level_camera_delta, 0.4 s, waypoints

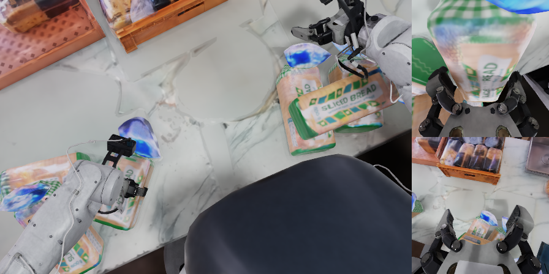R 231 706 392, -51 59 63, 77 -2 64, 120. L -230 989 32, 0 100 1, 96 0 -28, 120. Camera 1072, 0 99 17, 100 0 0

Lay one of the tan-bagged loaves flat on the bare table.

R500500500 L501502500499501500459
